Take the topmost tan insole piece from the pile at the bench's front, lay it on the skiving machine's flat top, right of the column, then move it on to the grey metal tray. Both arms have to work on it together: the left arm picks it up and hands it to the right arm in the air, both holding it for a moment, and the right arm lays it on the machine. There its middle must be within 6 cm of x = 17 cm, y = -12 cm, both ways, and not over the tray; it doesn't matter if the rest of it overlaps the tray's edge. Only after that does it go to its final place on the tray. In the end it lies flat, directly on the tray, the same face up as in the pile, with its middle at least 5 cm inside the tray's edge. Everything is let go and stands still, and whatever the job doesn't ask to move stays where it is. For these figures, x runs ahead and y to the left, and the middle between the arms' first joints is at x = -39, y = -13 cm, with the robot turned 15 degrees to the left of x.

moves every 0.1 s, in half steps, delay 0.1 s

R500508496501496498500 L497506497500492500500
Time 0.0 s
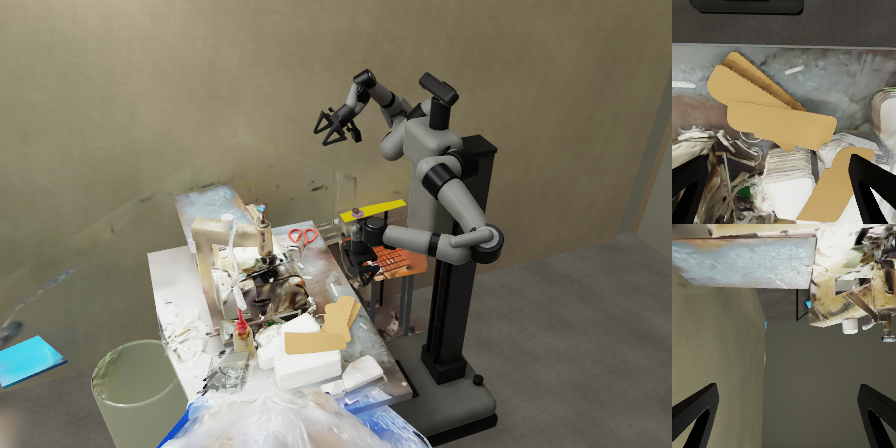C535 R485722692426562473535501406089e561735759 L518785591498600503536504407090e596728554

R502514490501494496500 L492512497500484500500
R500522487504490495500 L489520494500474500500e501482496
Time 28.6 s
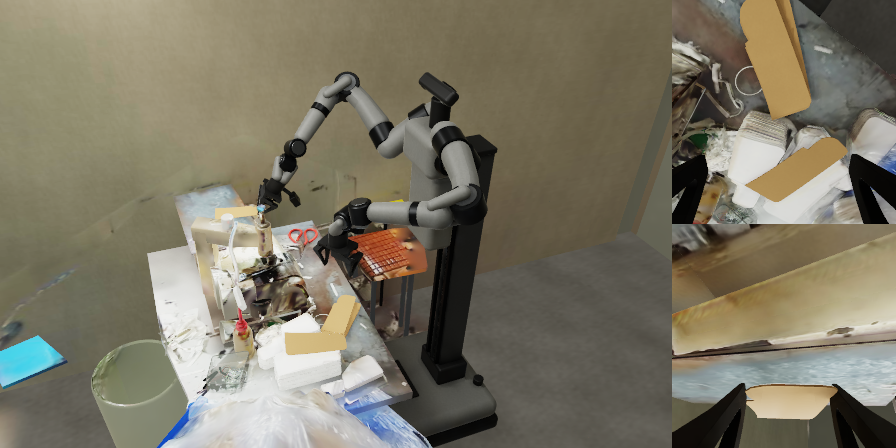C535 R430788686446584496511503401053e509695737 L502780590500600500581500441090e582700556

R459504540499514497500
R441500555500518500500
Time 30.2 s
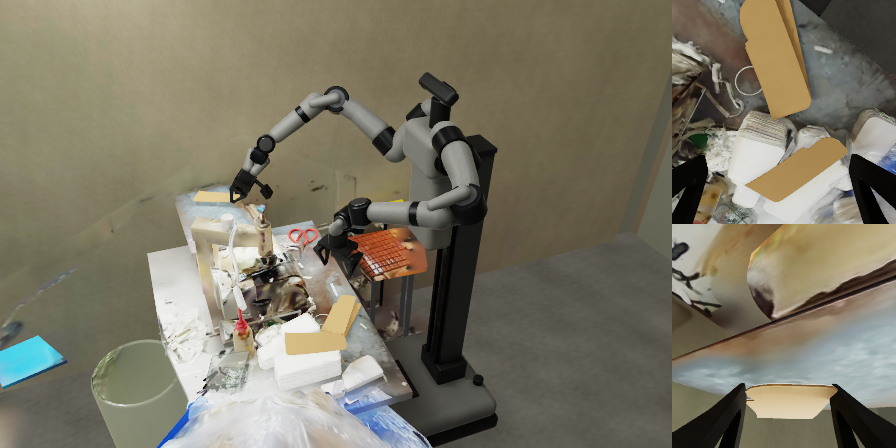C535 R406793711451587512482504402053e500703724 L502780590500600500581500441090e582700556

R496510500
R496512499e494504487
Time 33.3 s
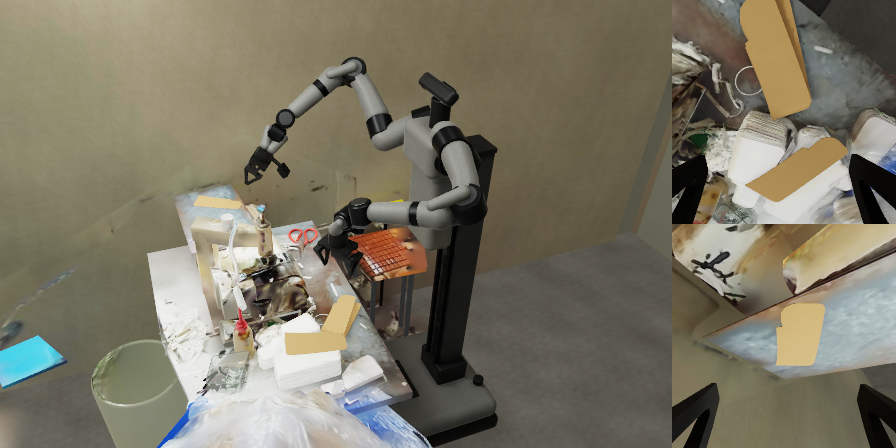C535 R423771712451586511482502402089e515683739 L502780590500600500581500441090e582700556

R503504503
hold
hold
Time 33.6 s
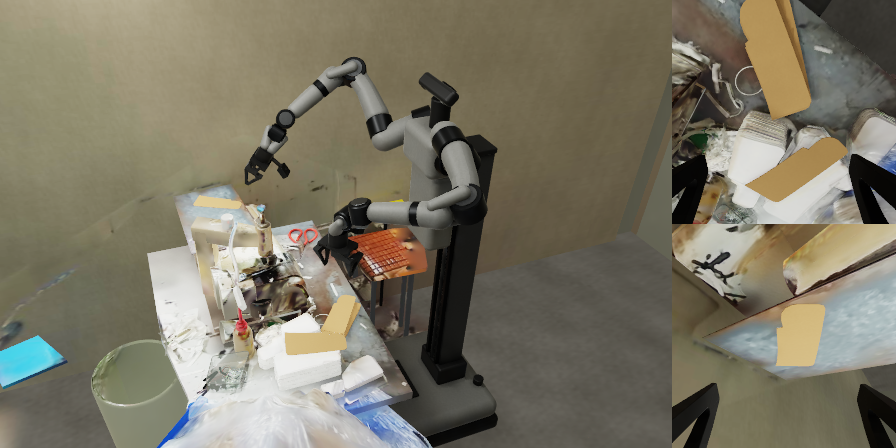C535 R423772712451586511482502402089e515683739 L502780590500600500581500441090e582700556

hold
hold
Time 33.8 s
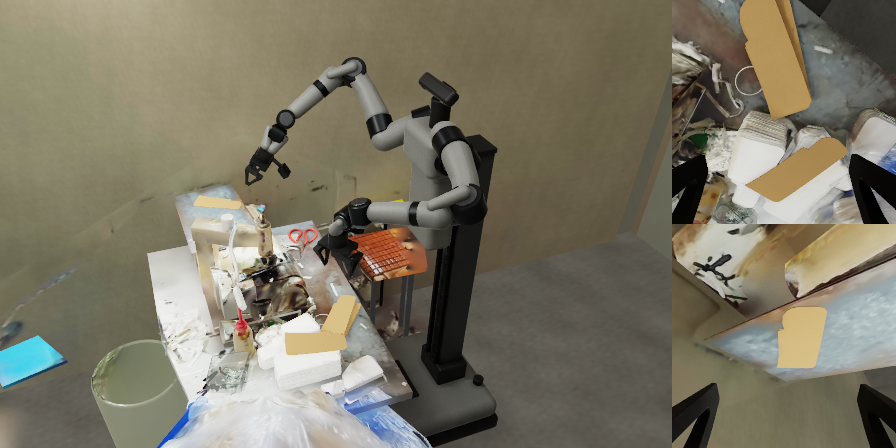C535 R423772712451586511482502402089e515683740 L502780590500600500581500441090e582700556

hold
hold
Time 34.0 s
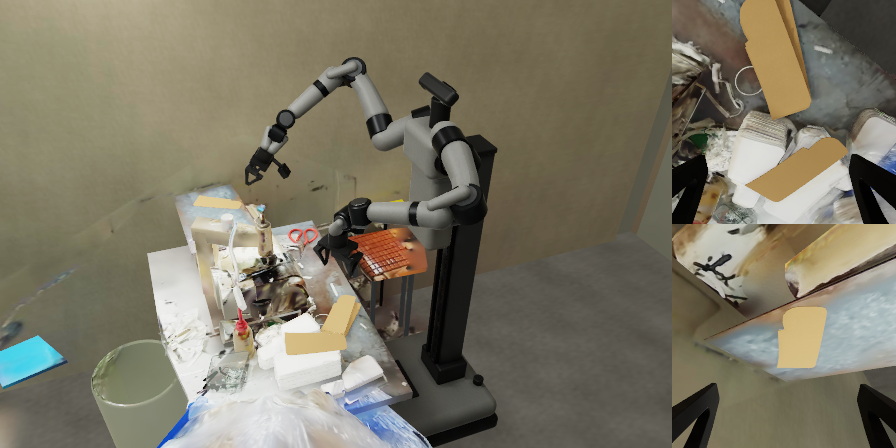C535 R423772712451586511482502402089e515683740 L502780590500600500581500441090e582700556

hold
hold
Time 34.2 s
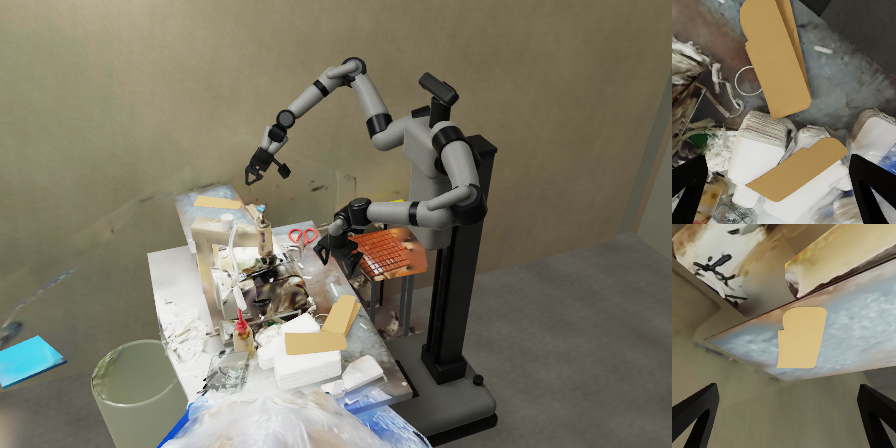C535 R423772712451586511482502402089e515683740 L502780590500600500581500441090e582700556

hold
hold
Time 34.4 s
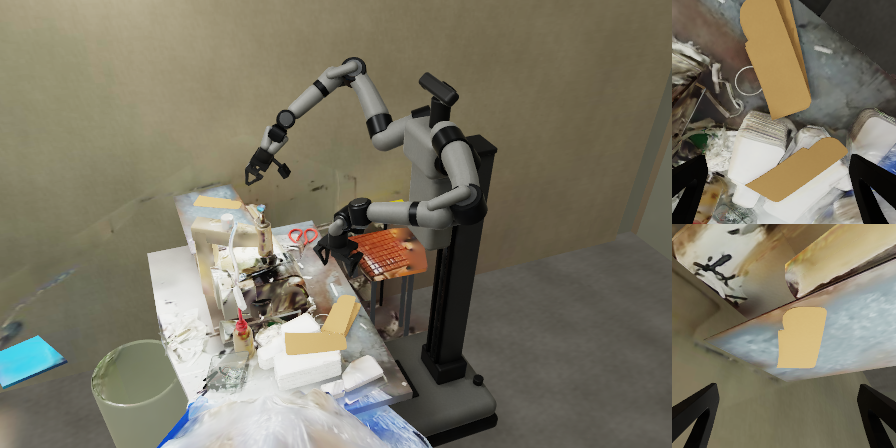C535 R423772712451586511482502402089e515683740 L502780590500600500581500441090e582700556

hold
hold
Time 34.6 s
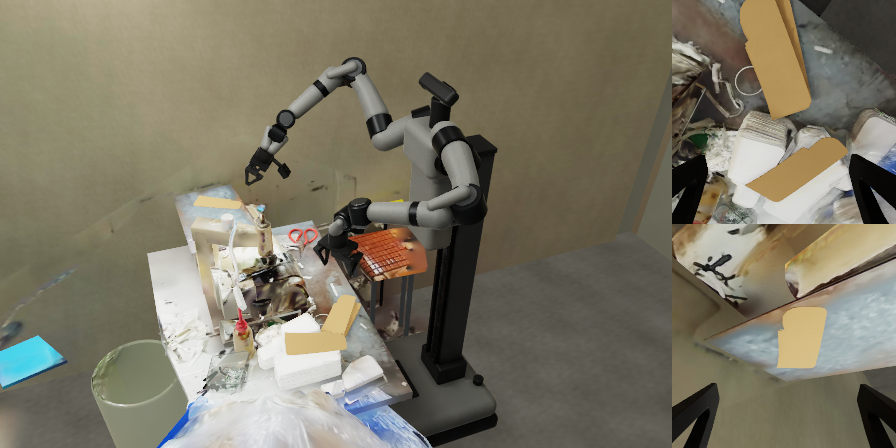C535 R423772712451586511482502402089e515683740 L502780590500600500581500441090e582700556

hold
hold
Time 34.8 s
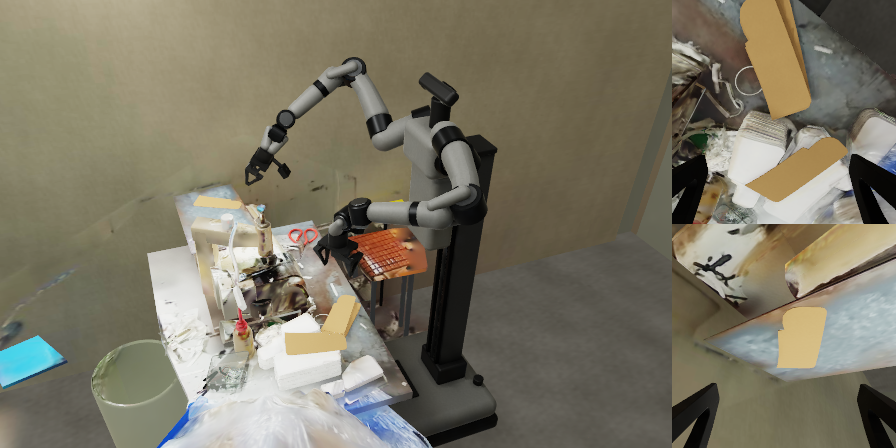C535 R423772712451586511482502402089e515683740 L502780590500600500581500441090e582700556

done
